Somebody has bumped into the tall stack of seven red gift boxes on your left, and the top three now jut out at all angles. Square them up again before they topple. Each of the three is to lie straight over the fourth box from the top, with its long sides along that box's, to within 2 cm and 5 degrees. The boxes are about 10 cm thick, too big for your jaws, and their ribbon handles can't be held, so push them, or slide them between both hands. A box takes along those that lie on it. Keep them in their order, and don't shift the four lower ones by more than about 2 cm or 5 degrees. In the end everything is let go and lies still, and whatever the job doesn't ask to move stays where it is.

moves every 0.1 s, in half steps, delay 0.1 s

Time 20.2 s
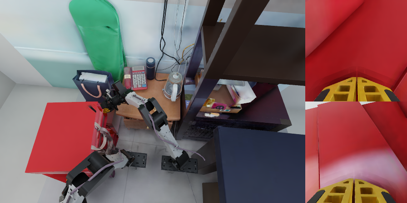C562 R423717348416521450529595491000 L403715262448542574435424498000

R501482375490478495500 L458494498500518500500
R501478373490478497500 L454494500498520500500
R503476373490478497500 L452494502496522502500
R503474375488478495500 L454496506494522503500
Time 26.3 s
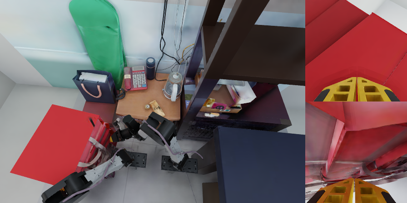C562 R439739310412537471529591529000 L379739250462552576433427516000

R502508504 L496500500
R502504502
R502504502
hold
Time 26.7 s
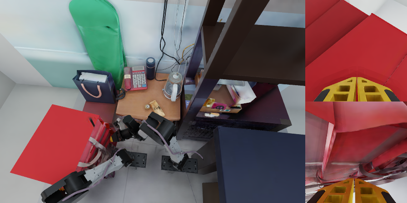C562 R439740311412538472530591529000 L378739250463554576434428519000

hold
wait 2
R494500501 L501500506
R490500501 L503500510502502500500
R477498508 L506500522
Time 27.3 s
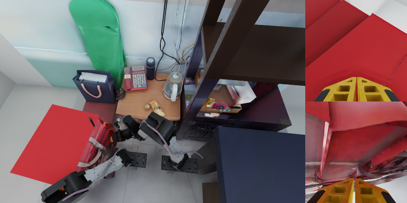C562 R439741310412539472531591529000 L378739250464554576434428520000

R463494511 L509500531506504499500
R454482522507502507500 L514502543510504495500
R454472528511504509500 L516498549511506493500
R459474538511506507500 L512496545510502495500
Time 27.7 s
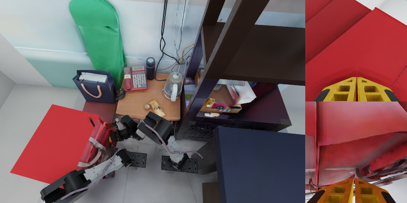C562 R436742312412540473532590530000 L378741254466554578433428521000

R462478543511506507500 L510494547510500495500
R462482547513504507500 L511490555511500493500
R457476556517504509500 L511484561513500491500
R458468554517506511500 L513484559513502491500
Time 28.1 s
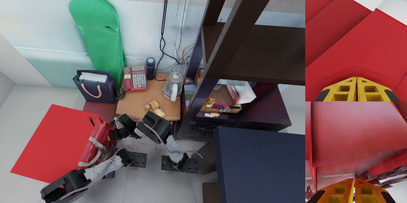C562 R434743313413541472533590529000 L378742255464553577434427520000

R459462558519506512500 L511484559513502491500
R461464558519506512500 L511484557513502491500
R461464556519506512500 L511482557511502493500
R462464553517506513500 L511482555511502493500
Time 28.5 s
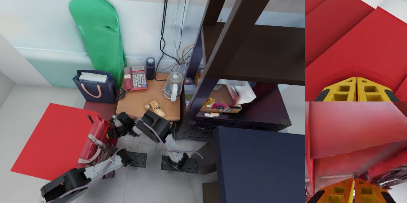C562 R432743318413542474534589531000 L378742258464552578433428518000

R464464551517506513500 L511482553511502493500
R464464549517506513500 L511482553511502493500
R464464549517506513500 L511482553512502495500
R464464549517506511500 L510480551512502495500
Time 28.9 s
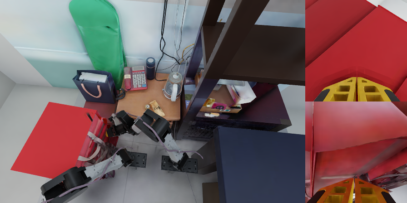C562 R430743320413542475533588533000 L378742259464552578432428517000

R468466543515506511500 L510480549512504495500
R471464539515506511500 L510480545510504495500
R473466534513504511500 L510482543510504495500
R473466534513504511500 L510482543510504495500
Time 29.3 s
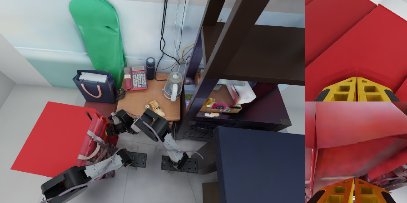C562 R429743322413542476533588534000 L378742261464551578432428516000

R473466534513504511500 L510482543510504495500
R473466534513504511500 L510482543510504495500
R473466532513504511500 L510482541510504495500
R475466532513504511500 L510482541510504495500
R473466534513504511500 L510482543510504495500
R471466539513504511500 L510482545510502495500
R470466543513502511500 L510482549510502495500
R468466547511502511500 L510482551510502495500
R468464547513502511500 L511482553510502495500
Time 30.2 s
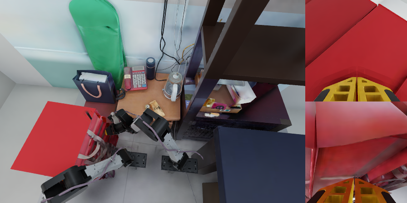C562 R429743323413542476533588534000 L378742261464551578432428515000

R468464547513500511500 L511482553510500495500
R468464547513500511500 L511480553510500495500
R470464545513500511500 L512480551512500495500
R473464538513502513500 L512480547512502495500
